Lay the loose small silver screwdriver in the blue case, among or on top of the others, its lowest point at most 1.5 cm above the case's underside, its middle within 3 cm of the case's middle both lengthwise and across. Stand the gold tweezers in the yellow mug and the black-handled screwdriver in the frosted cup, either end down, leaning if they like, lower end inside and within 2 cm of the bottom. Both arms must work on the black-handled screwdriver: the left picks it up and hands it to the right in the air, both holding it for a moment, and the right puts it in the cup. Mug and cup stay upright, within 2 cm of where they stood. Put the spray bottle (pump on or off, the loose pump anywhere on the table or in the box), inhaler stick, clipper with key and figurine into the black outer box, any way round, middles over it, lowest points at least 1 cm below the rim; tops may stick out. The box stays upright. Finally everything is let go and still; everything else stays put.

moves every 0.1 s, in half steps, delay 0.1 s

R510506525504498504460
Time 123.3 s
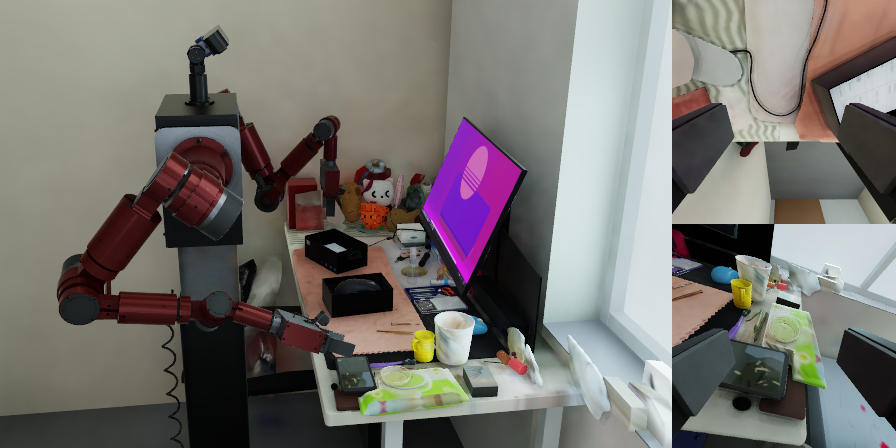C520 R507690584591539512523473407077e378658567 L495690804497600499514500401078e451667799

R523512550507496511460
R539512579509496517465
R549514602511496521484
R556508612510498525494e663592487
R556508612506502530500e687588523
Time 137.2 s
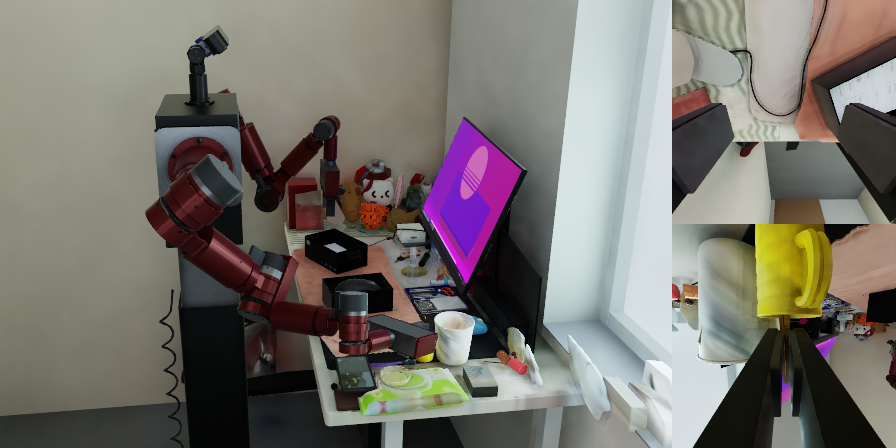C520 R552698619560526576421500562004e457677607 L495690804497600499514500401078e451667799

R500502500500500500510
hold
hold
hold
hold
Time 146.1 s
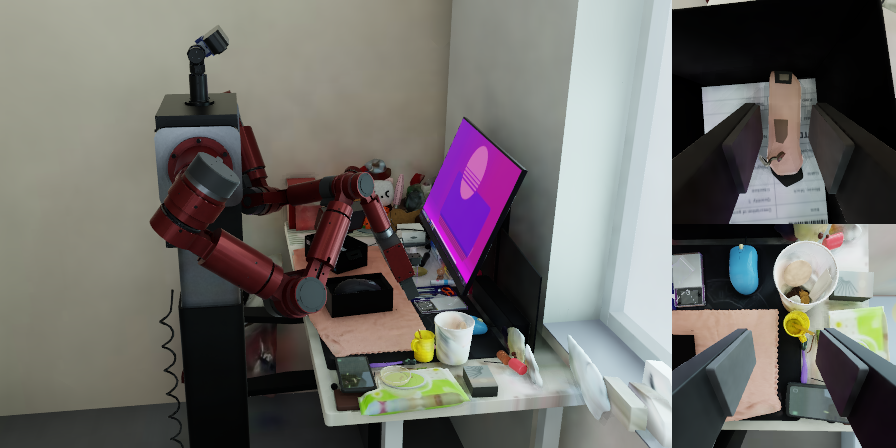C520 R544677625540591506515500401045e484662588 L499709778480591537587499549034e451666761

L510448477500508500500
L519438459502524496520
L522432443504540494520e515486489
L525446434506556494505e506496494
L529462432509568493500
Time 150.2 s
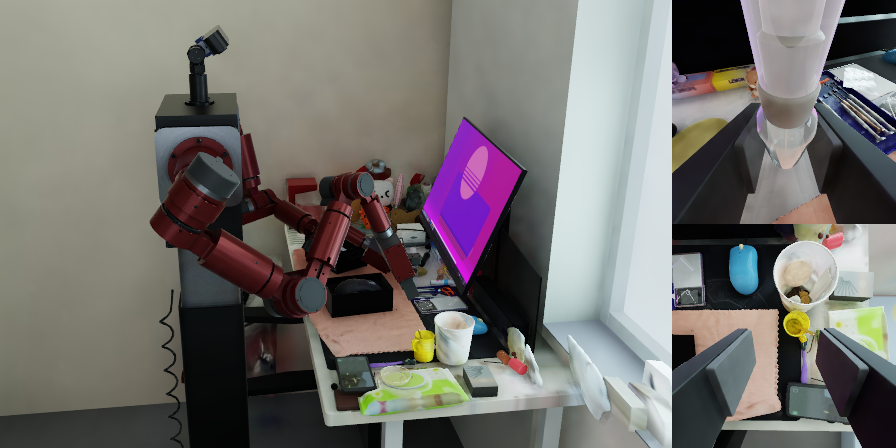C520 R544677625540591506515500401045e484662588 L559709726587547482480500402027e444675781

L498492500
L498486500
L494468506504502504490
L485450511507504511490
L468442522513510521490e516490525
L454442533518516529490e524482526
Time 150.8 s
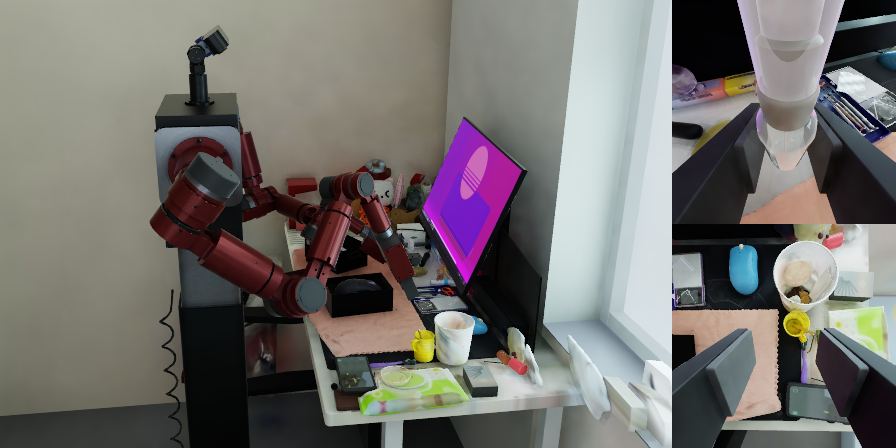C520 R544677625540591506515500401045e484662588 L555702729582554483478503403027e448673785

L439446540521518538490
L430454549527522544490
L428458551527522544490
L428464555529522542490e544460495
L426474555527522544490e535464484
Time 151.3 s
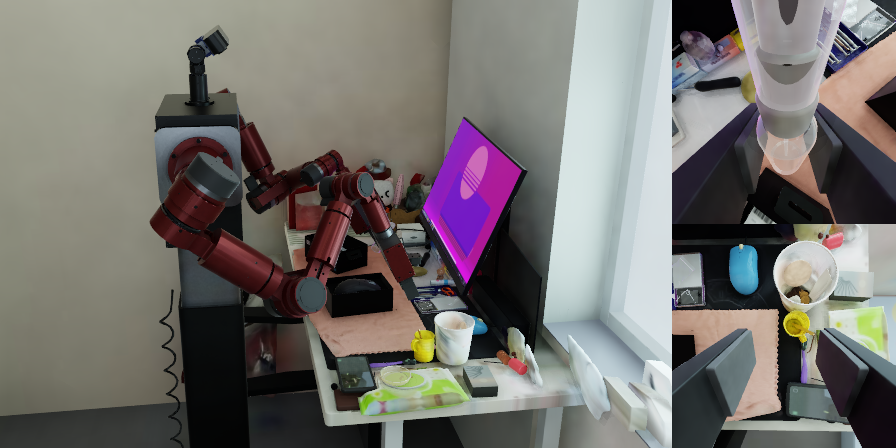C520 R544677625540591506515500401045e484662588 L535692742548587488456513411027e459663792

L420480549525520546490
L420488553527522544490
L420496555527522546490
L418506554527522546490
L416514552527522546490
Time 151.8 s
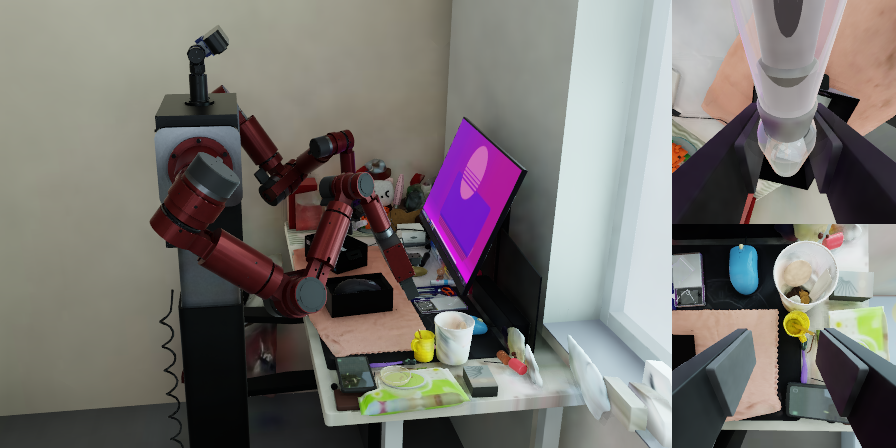C520 R544677625540591506515500401045e484662588 L511690758503600508433508427027e467655790

L422530549525518542490
L433542543520516535490
L447554534514512527490
L462562525511508517490
L477550516507504509490
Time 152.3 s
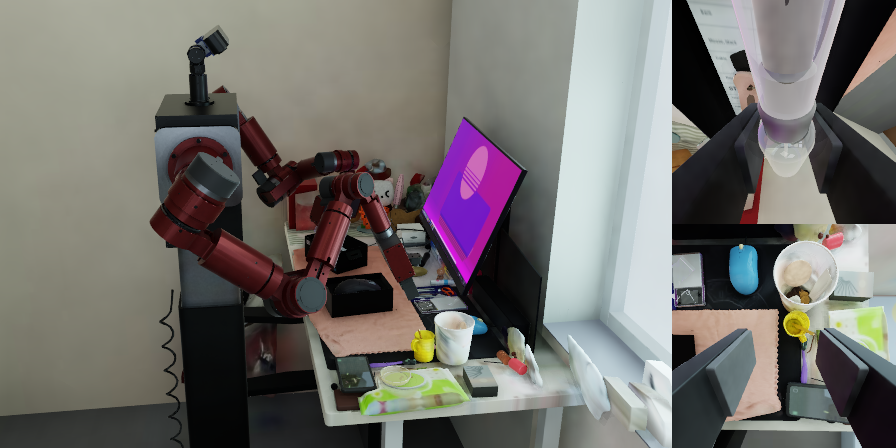C520 R544677625540591506515500401045e484662588 L493700769474592529421497439027e465657791

L489536509
L496524506
L498514504e489514491
L500506502500500502514e491512487
L498504498498500502512
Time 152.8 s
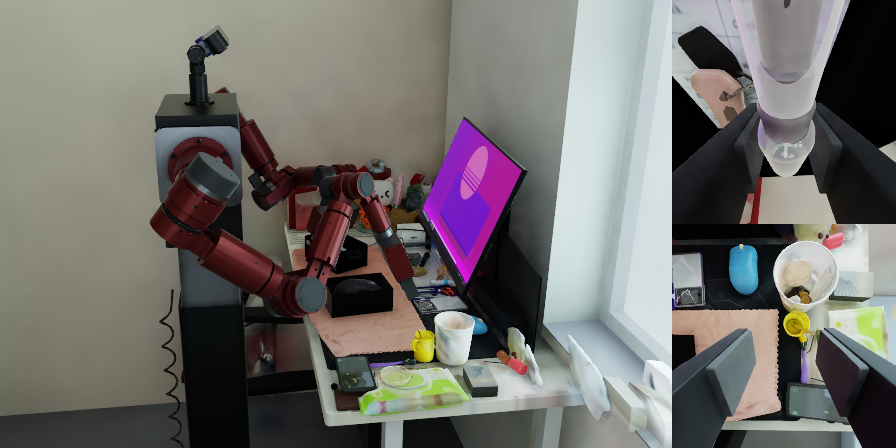C520 R544677625540591506515500401045e484662588 L491707771471591531421496439031e462660791

hold
hold
hold
hold
L502492500
L502486498
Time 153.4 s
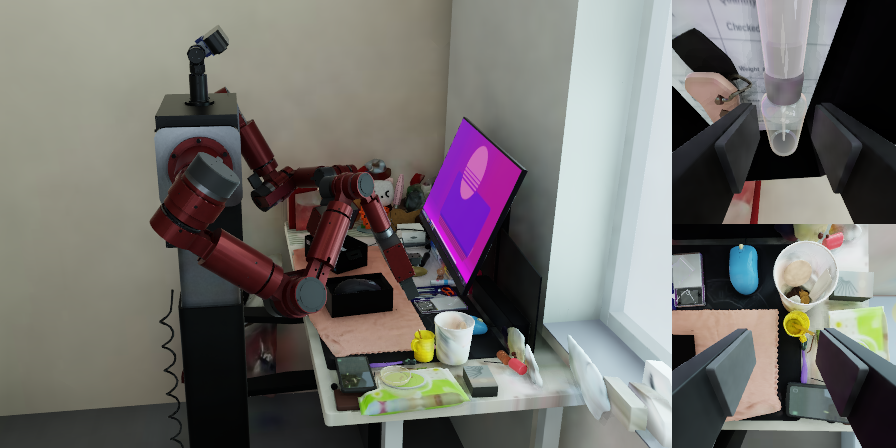C520 R544677625540591506515500401045e484662588 L490707771471591531421495439039e462660791

L509468493
L515452491498498496500
L533448486491496489508
L545448481485496485508
L566460477480494477500
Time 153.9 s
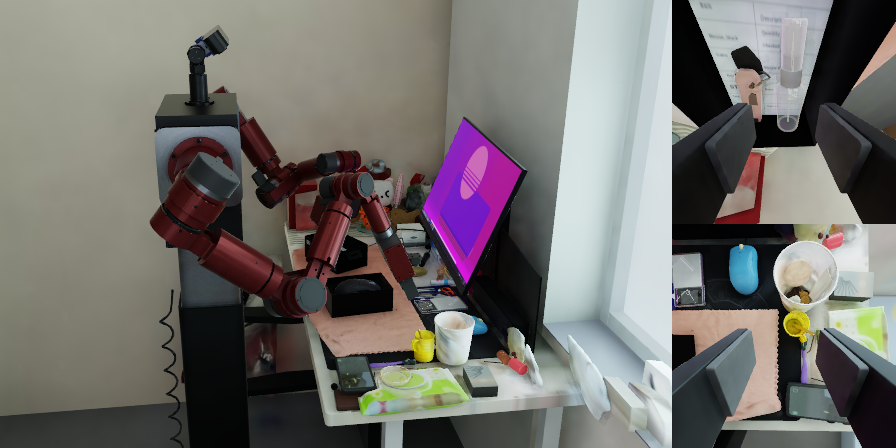C520 R544677625540591506515500401045e484662588 L497696768476594525422497438046e465657790

L582474474474490470500
L598490473468486464500
L611506468463486457500
L609516466463486455500
L605522461461484455500
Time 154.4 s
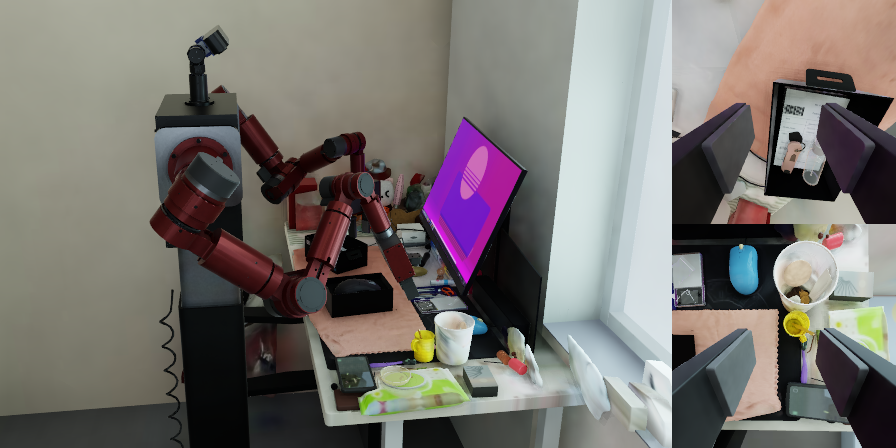C520 R544677625540591506515500401045e484662588 L525694758513599491430503429046e464657793

L599530457461486455500
L595536457463486455500
L593540454461486455500
L592544450461486455500
L586546452465486459500
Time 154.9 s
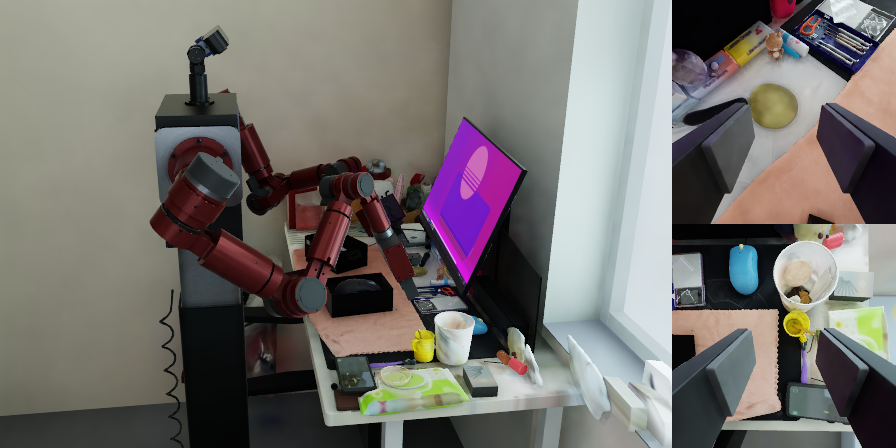C520 R544677625540591506515500401045e484662588 L555702745559571462442504418047e453667792

L584546452466488464500
L563536460478494476500
L542524471491498489500
L523508486496498496500
L504500494
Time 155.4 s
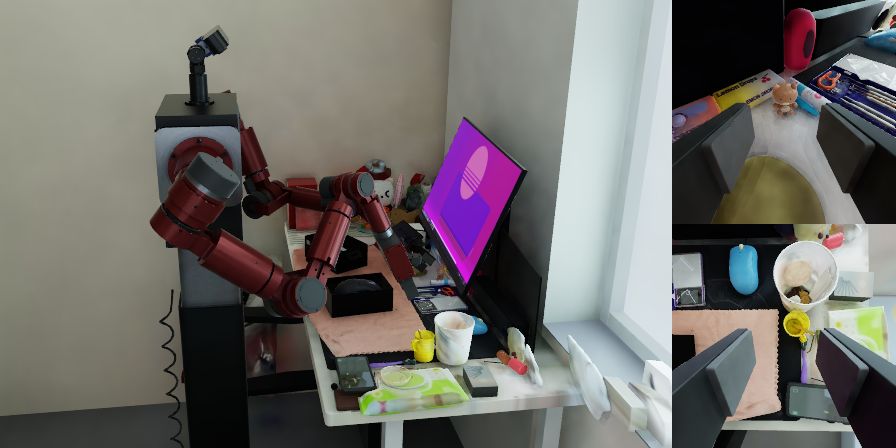C520 R544677625540591506515500401045e484662588 L570709736574550455448501415047e451670784

hold
hold
hold
L515506491498500500490
L529512482498500500490
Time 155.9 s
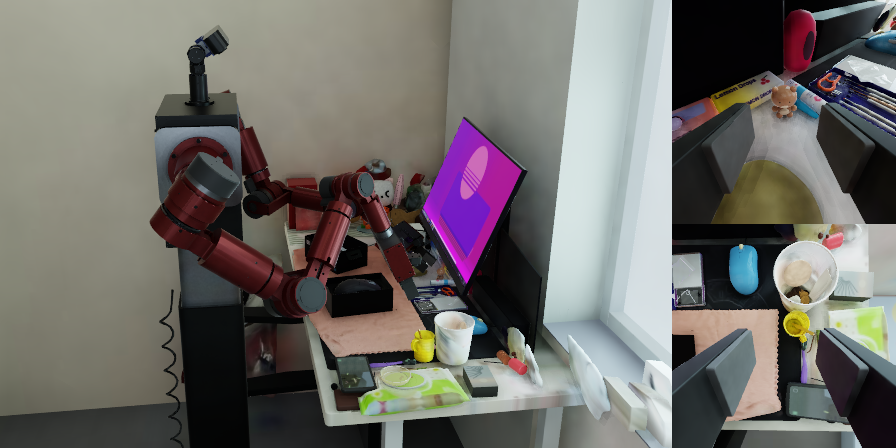C520 R544677625540591506515500401045e484662588 L572710735574550455448500415040e454668783

L533510480
L534508478
L527504484
L519500487
L513500493
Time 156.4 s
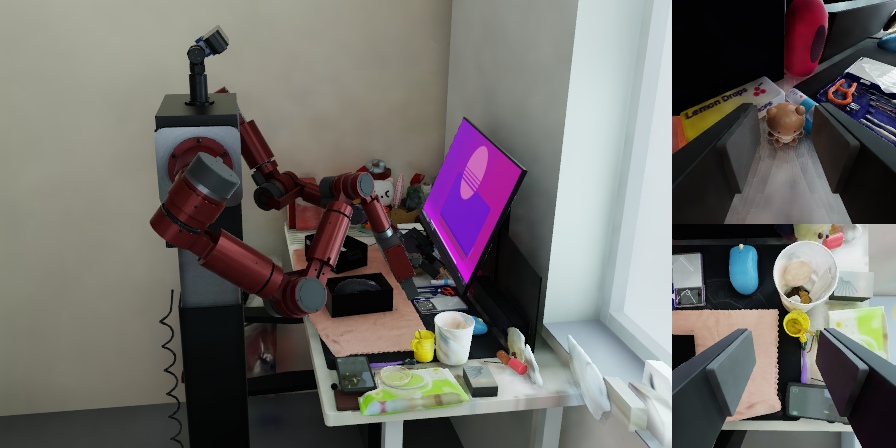C520 R544677625540591506515500401045e484662588 L579713731574550455448499415037e462660779

L508498495
L504500496500500500474
L500500498500500500474
L500498500500500500488
L500500500500500500488
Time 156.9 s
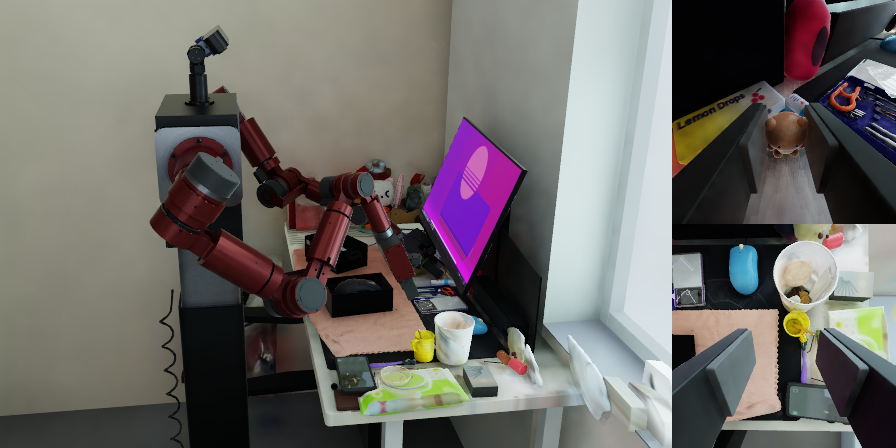C520 R544677625540591506515500401045e484662588 L580713730574550455448499415024e463658778

L500500500500500500488
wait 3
L496494500
L494488502
L471486512
L448484520502502498490
L416484526504502498490
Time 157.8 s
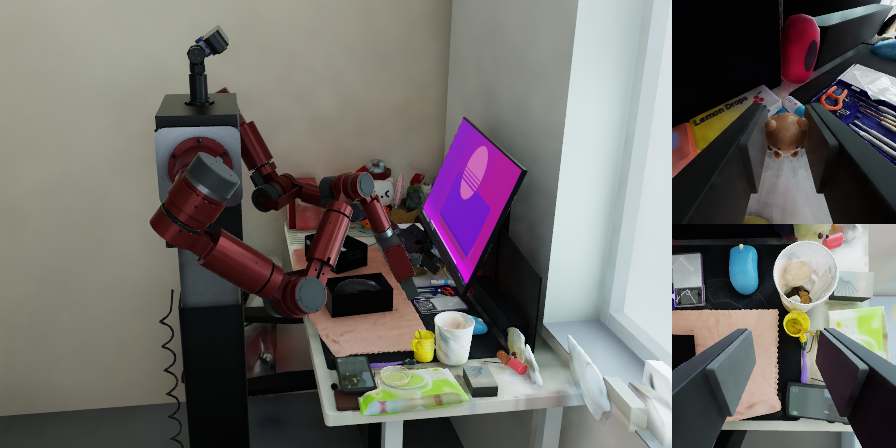C520 R544677625540591506515500401045e484662588 L576709732574550455447500415024e457664780

L394478527506502500490
L386474524508506503490
L386468522510508505490
L392462528515510515490
L395454535518514525490
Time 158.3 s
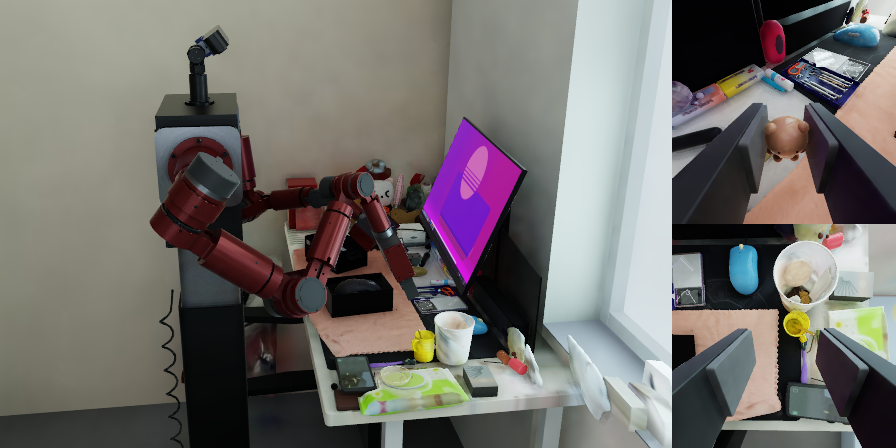C520 R544677625540591506515500401045e484662588 L544700739567560455442505419024e438677790

L409448544522518534490
L416452552525520542490
L428464557527520544490
L436480556527518544490
L451500547524514536490
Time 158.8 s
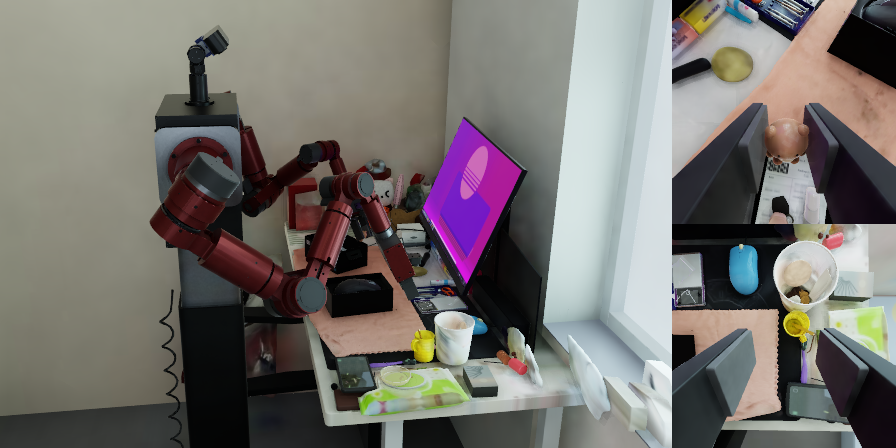C520 R544677625540591506515500401045e484662588 L519692753526590465427494432024e449669802

L461516535518512529490
L468540524514510523490
L479556517511508517490
L485552509505504510490
L494540502
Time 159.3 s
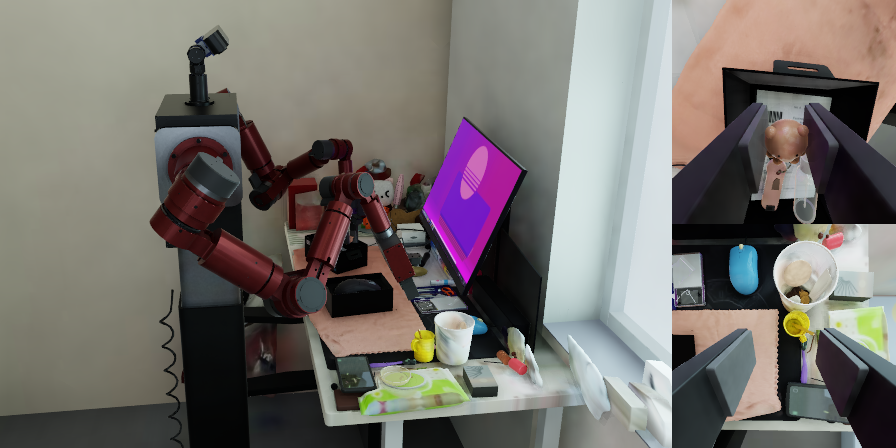C520 R544677625540591506515500401045e484662588 L512702759506596474424488437024e454664804

L496526500
L498516500502502502490
L500508500502502502514
L500502500500500500510
hold
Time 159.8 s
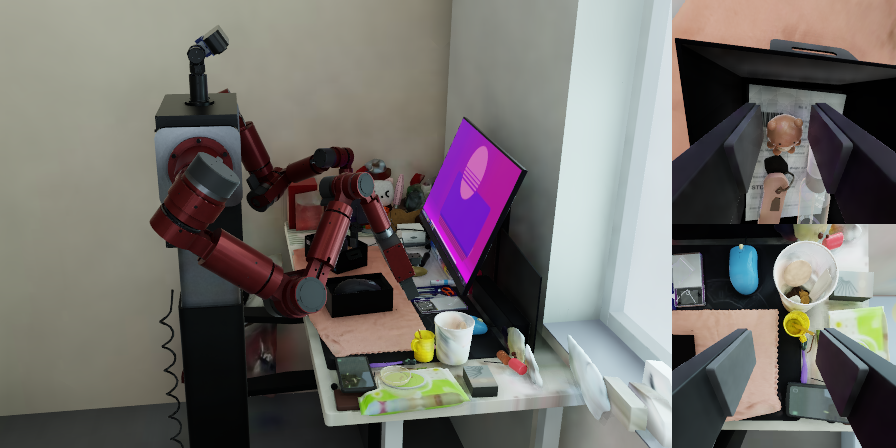C520 R544677625540591506515500401045e484662588 L511706758505597475423487437035e453665804

hold
hold
hold
hold
hold
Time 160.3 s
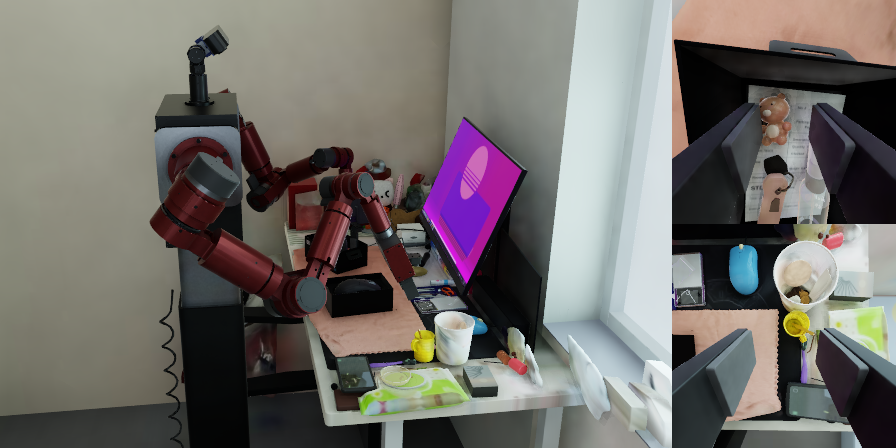C520 R544677625540591506515500401045e484662588 L511706758505597475424487437035e453665804

hold
hold
hold
L500492500
L500486502
L504466500500498498500
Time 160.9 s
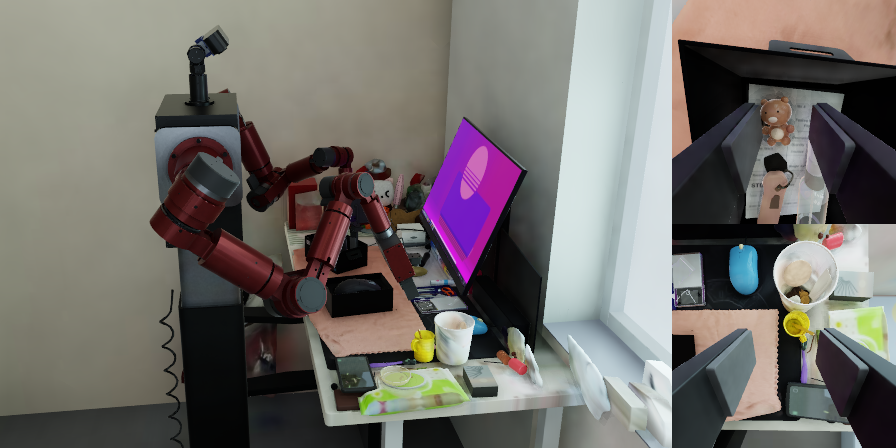C520 R544677625540591506515500401045e484662588 L511705759505597475423487437035e453665803

L506448498498496498500
L515446489496490494500
L523448482495484490500
L536464470491476485500
L547480461489468483500
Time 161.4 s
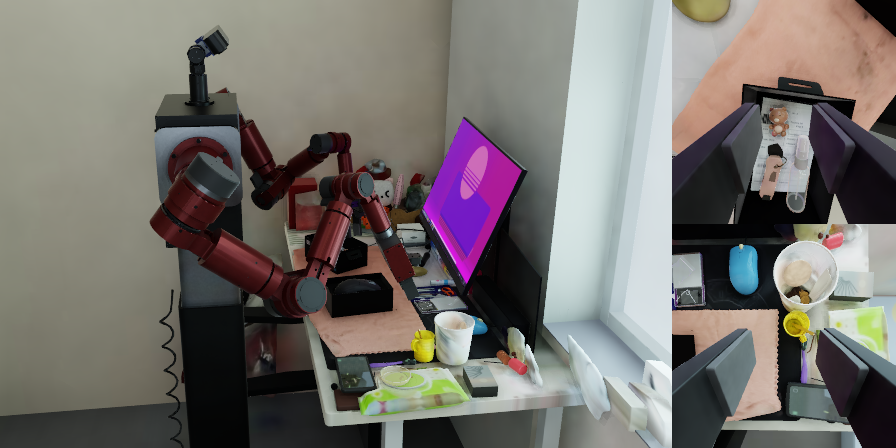C520 R544677625540591506515500401045e484662588 L517692755516595473432491427034e455664799

L560502442487458479500
L577518429484448471500
L579530425484448471500
L581534426484448473500
L585534428482446473500
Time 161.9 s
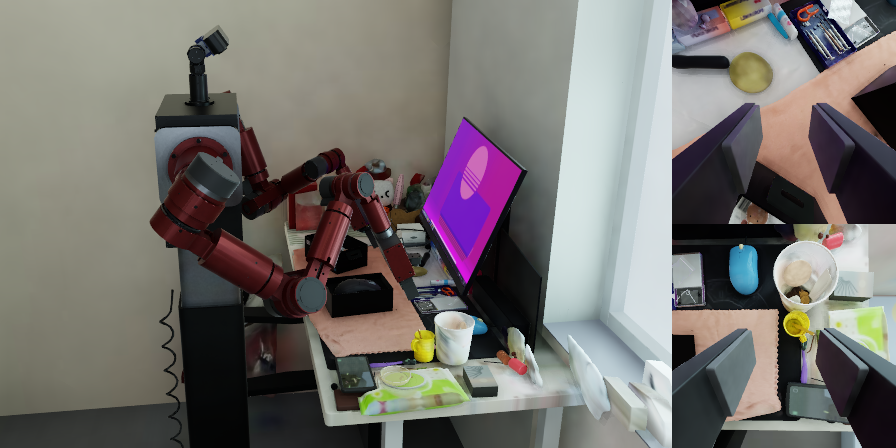C520 R544677625540591506515500401045e484662588 L539696739554581478472492404034e451670783

L585538430482446473500
L583540434484452477500
L580540439485456479500
L563532460491470485500
L544528475496486494500
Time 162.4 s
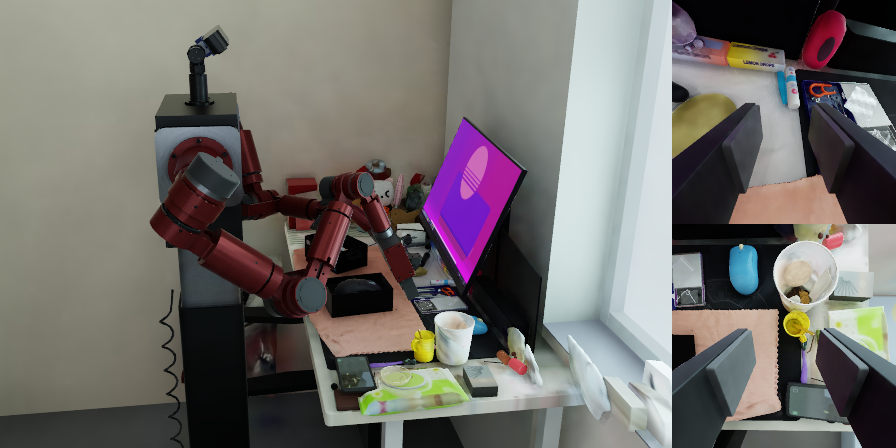C520 R544677625540591506515500401045e484662588 L562706724577564496512480403034e449669763

L525512490500494496500
L506498496
hold
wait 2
L514510497498500494500
L526522496499498486500
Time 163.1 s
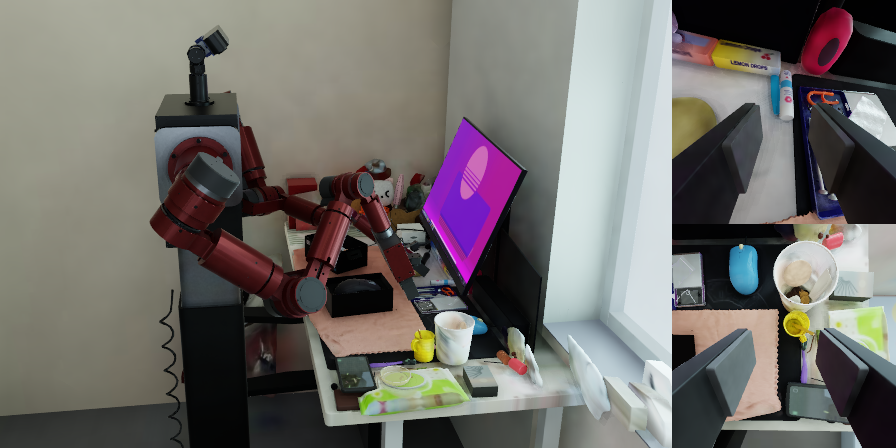C520 R544677625540591506515500401045e484662588 L566708723578562498514479403034e453665760

L528526502503498490500
L526524502502500496500
L522512502
L516508501
L512504501
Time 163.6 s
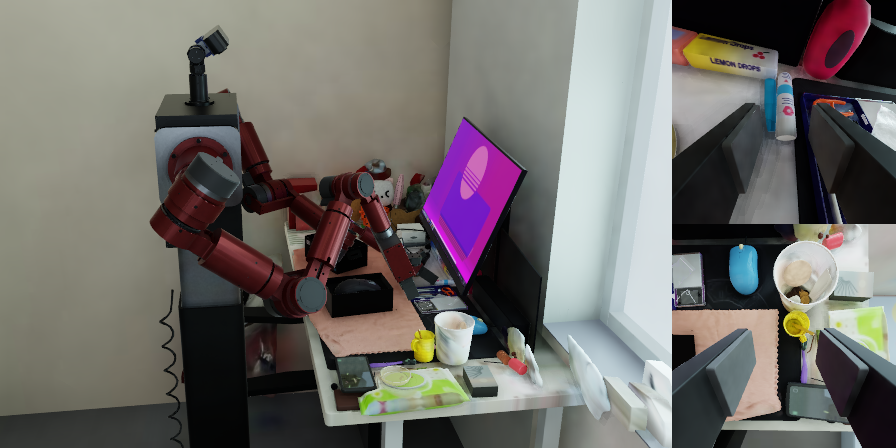C520 R544677625540591506515500401045e484662588 L572714723582557499514478403034e458660760

L508502501
L504500500500500498476
L500500500500500498476e509496509
L500502500500500500492e509496509
L502500502502500500495
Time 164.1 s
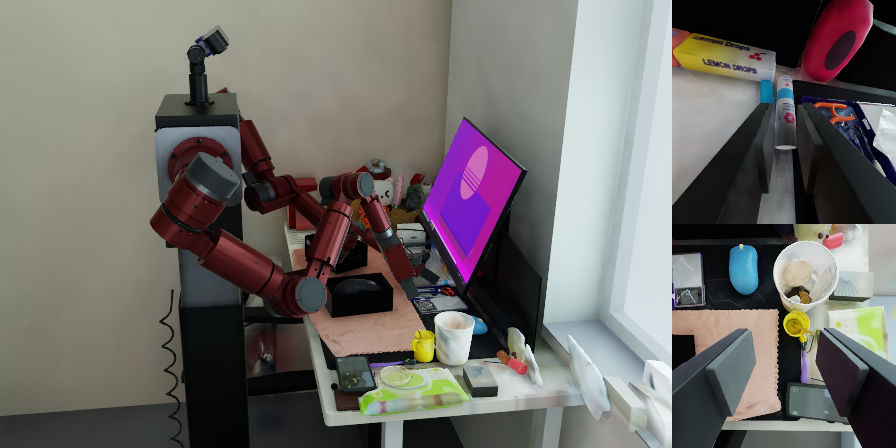C520 R544677625540591506515500401045e484662588 L573714722583556499513478403015e461657761

L500500502500500500495
L500500500500500500495
L500502502500500500505
hold
hold
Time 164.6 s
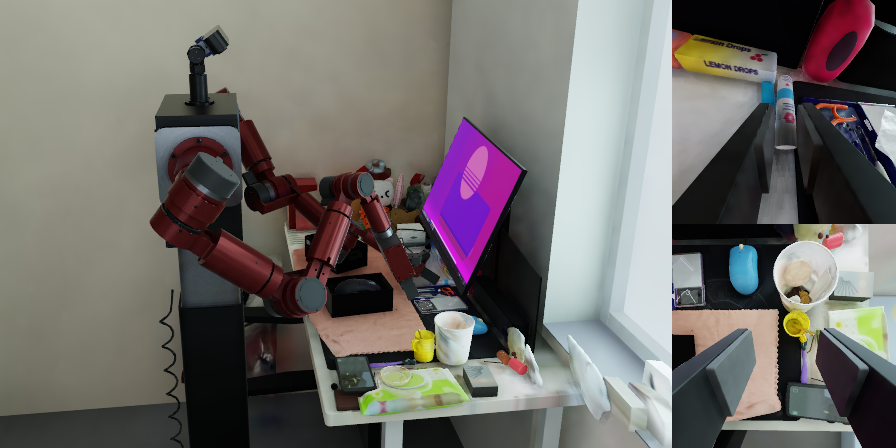C520 R544677625540591506515500401045e484662588 L573714723583556499513478403015e461658761

hold
hold
L498492500
L498486500
L484468503500498502500
L468450506502496504500
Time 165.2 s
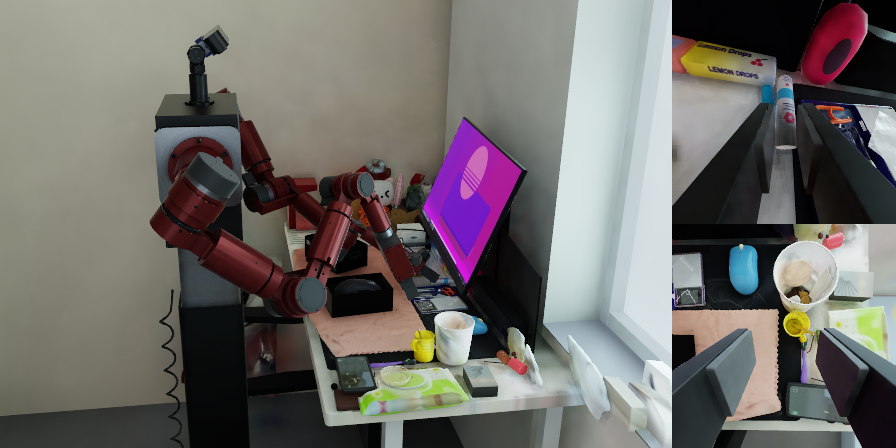C520 R544677625540591506515500401045e484662588 L573711723583556500514479403015e459659761

L437448516501492510500
L414446528501486514500
L401454537501482520500e462532503
L395460543504480522500e472520500
L396462547507480521500
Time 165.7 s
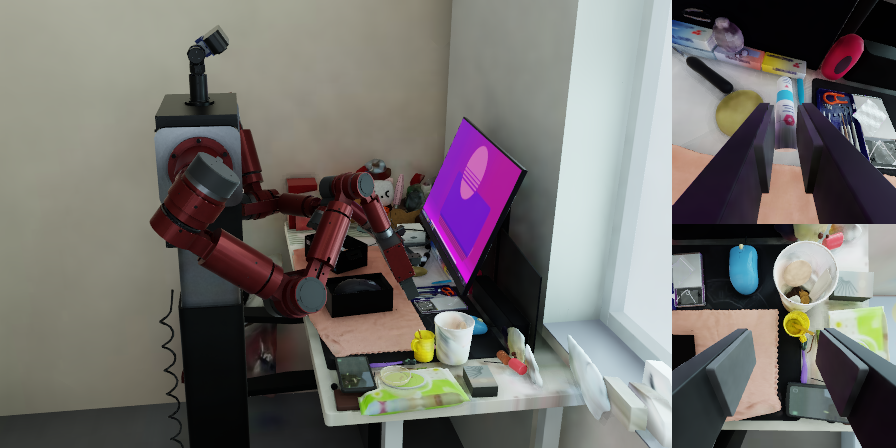C520 R544677625540591506515500401045e484662588 L549696734571569516532488406015e448669760

L396466547504480522500
L396468549503480520500
L396472551505480520500
L396480553507482519500
L398484553505482514500
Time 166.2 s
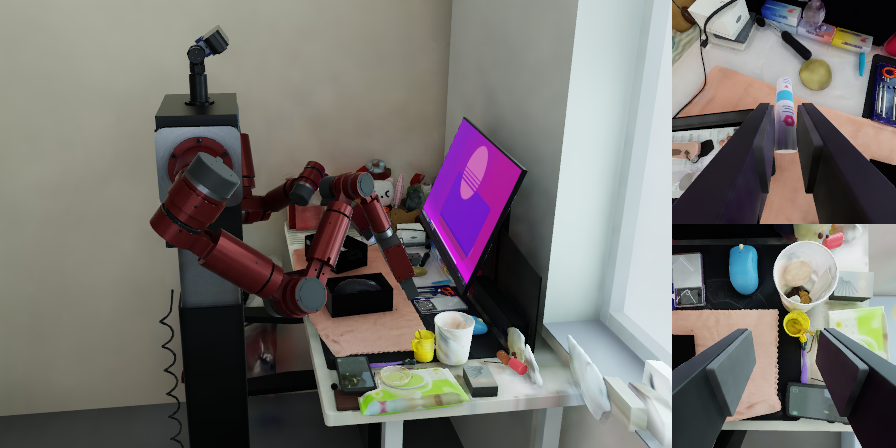C520 R544677625540591506515500401045e484662588 L519688750550580533552503415015e440673757

L412502550505484512500
L427516545505486510500
L449534537505490508500
L470548528504494504500
L482546521
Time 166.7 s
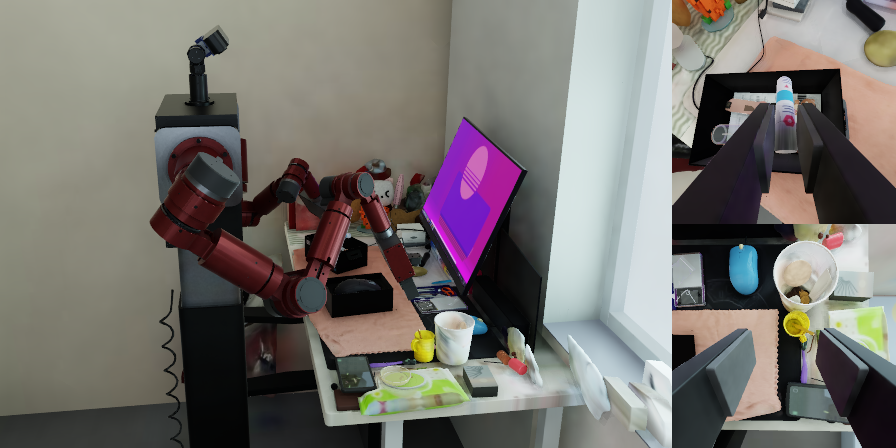C520 R544677625540591506515500401045e484662588 L503692761539582542561511422015e433677759

L493542512
L498530506e476506496
L500518502e481502487
L498508498500500502514
L498502498500500502510
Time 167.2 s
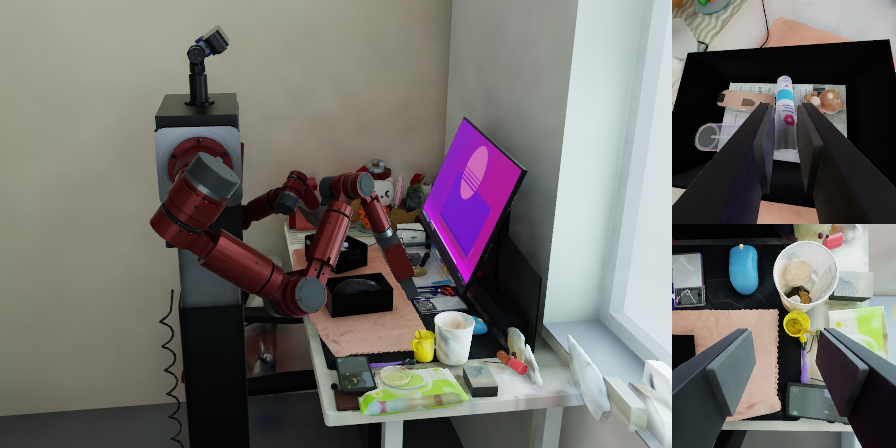C520 R544677625540591506515500401045e484662588 L501701763537582543562513423025e427680761

hold
hold
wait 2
L500492498
L500486498
L500466494500502498500
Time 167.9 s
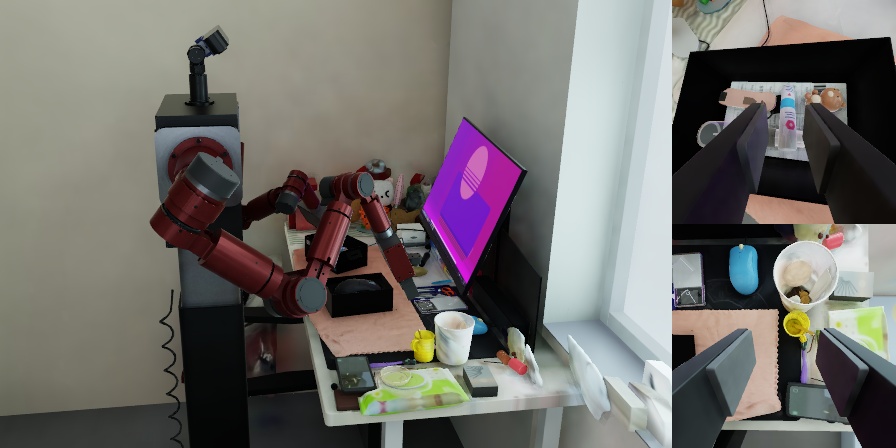C520 R544677625540591506515500401045e484662588 L501700763537582543562513423025e427679760

L503450492500506498500
L517450491498512498500
L526454494496518498500e525488490
L544472499496526496540e520494507
L558488500494534496540
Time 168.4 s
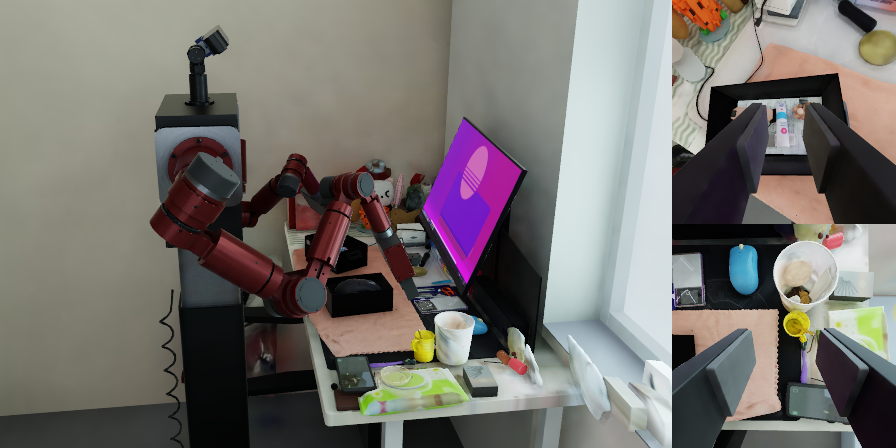C520 R544677625540591506515500401045e484662588 L505689762543582537552511415034e432677760

L582510510494548494531
L601528513495558490511
L603536519497560486500
L607540522495562484500
L604544525495562484500
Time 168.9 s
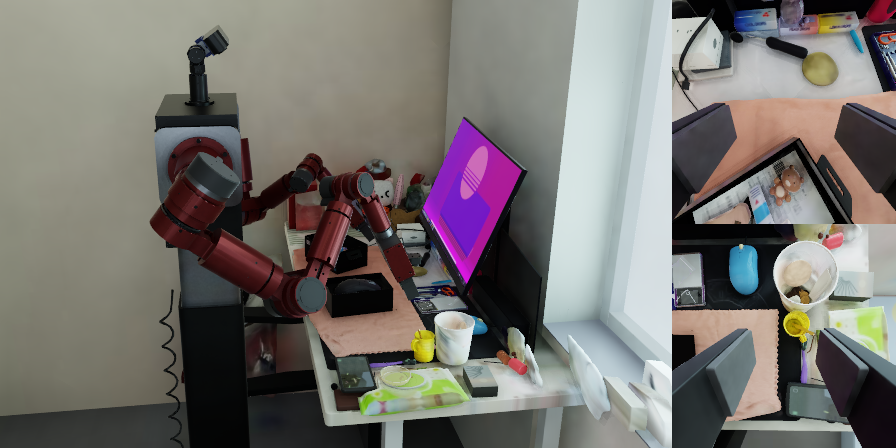C520 R544677625540591506515500401045e484662588 L531694762563578502502502400074e437678779

L604544527497562482500
L603544523497560482500
L601542519497556484500
L579530514499538490500
L558518508500520494500
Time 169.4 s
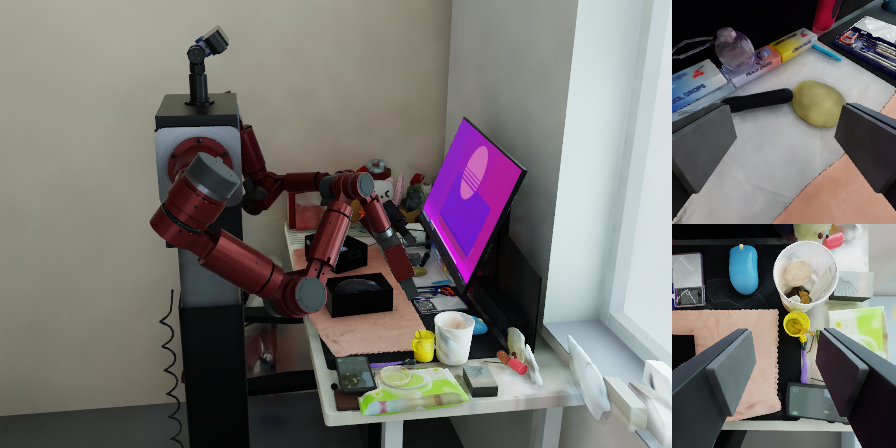C520 R544677625540591506515500401045e484662588 L558706763564566460446501416074e446669806

L534508496500510496500
L516502495
L506502494
hold
hold
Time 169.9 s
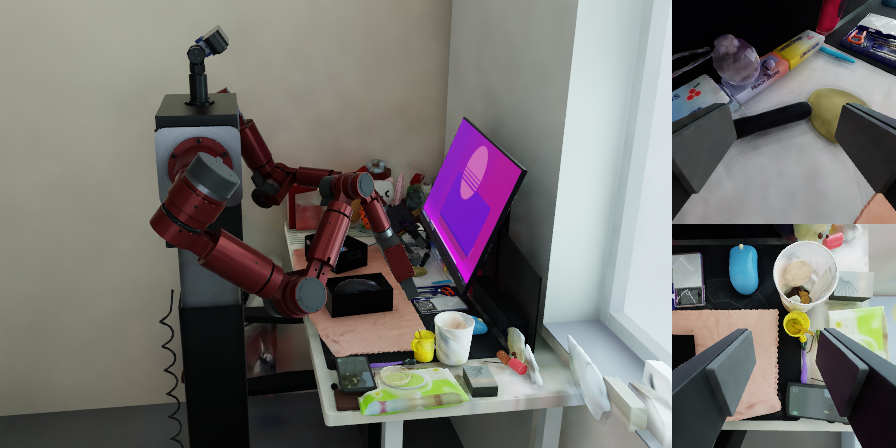C520 R544677625540591506515500401045e484662588 L565708763562564456441502420074e454662807

hold
L510504495498506498500
L521510489498512498500
L525512490500508500500
L525512488500504502500
L519512485502502506500
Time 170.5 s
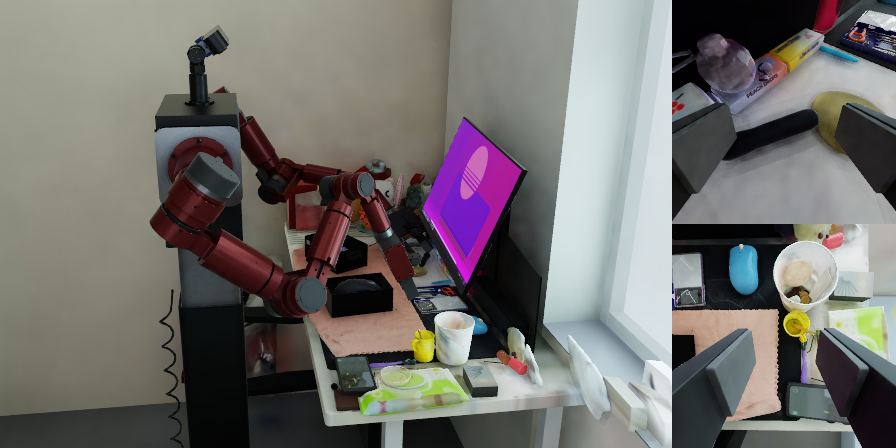C520 R544677625540591506515500401045e484662588 L569711761560564451436502424074e459658806

L515510487501500508500
L511506491
L506504494
L498504498502500502500
L492502501
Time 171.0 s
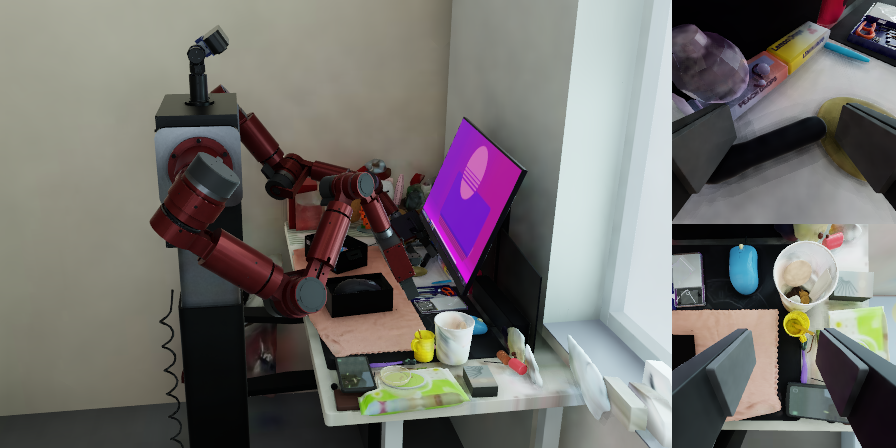C520 R544677625540591506515500401045e484662588 L571713758557567452435500424074e465653801

L490500505
L489502507502500504500
L491502507504500506500
L493500510504500504500
L491502509504502504500
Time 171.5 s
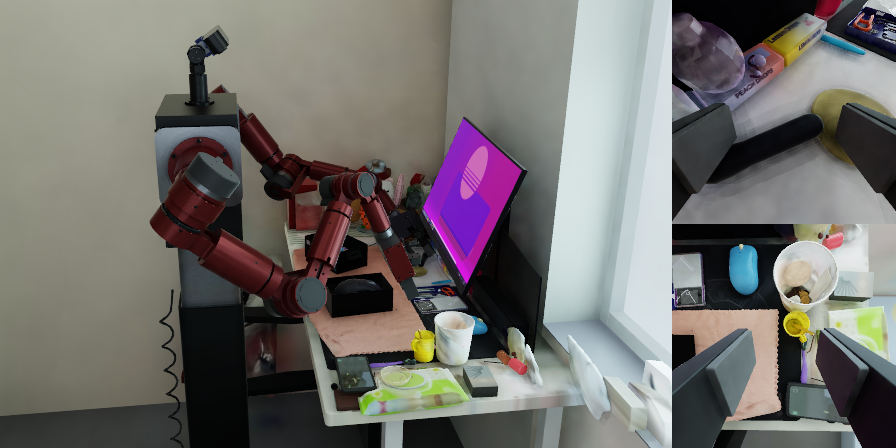C520 R544677625540591506515500401045e484662588 L569713760554570453435500424074e464653803

L491502509506502506500
L491502507506502506500
L492500505504502504500
L489500507
L487500509502502502500
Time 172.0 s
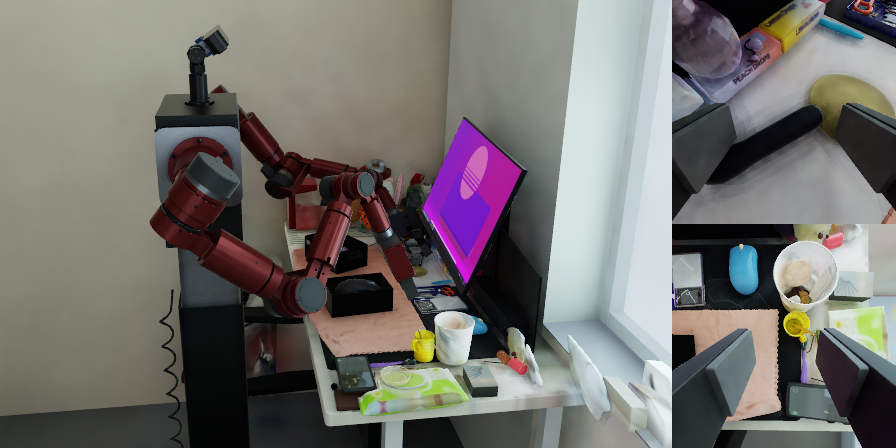C520 R544677625540591506515500401045e484662588 L566713761550574455433500426074e464652804

L483502513502504502500
L485502515500506500500
L479510517500510500473
L471514516500514500473
L475510510500510500469
